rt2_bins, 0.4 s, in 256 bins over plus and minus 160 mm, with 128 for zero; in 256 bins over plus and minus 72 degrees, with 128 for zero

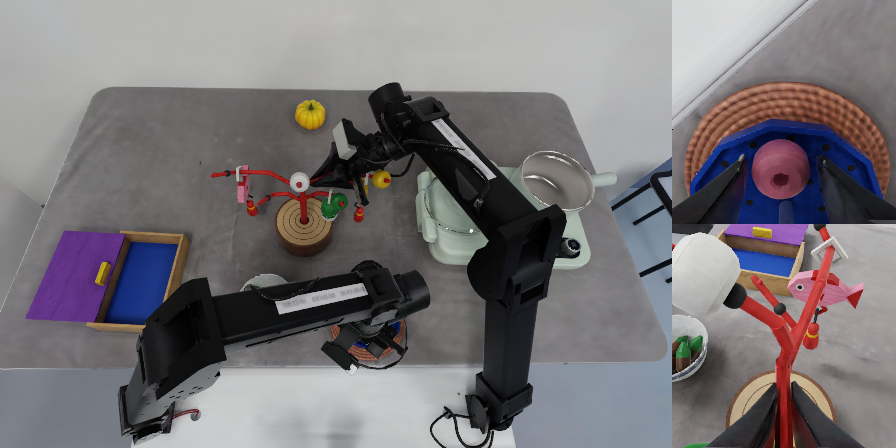R 388 13 203, -16 82 -55, 98 19 0, 8. L 142 -72 49, 0 0 -100, 62 78 0, 38. Camera 0 6 770, 46 -4 -89, -1 -100 4

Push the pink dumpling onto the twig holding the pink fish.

0 128 128 129 127 128 128 255 128 128 127 128 128 128 174
